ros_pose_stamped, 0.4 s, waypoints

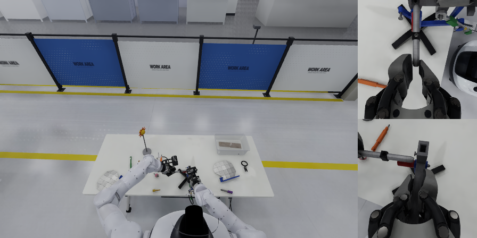R 469 -33 166, 82 31 -48, 35 -94 0, 19. L 484 92 168, 16 -66 -74, -97 -23 0, 11. Camera -101 44 1323, 70 2 -71, 3 -100 0
right_pose: {position: {x: 0.4687, y: -0.0331, z: 0.1659}, orientation: {x: -0.847, y: -0.154, z: -0.501, w: 0.093}}
right_gripper: {position: 0.0190}
left_pose: {position: {x: 0.4836, y: 0.0918, z: 0.1684}, orientation: {x: 0.731, y: -0.578, z: 0.286, w: 0.224}}
left_gripper: {position: 0.0109}

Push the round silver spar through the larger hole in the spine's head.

right_pose: {position: {x: 0.4689, y: -0.0333, z: 0.1659}, orientation: {x: -0.847, y: -0.154, z: -0.500, w: 0.093}}
right_gripper: {position: 0.0062}
left_pose: {position: {x: 0.4861, y: 0.0909, z: 0.1699}, orientation: {x: 0.730, y: -0.580, z: 0.284, w: 0.226}}
left_gripper: {position: 0.0000}
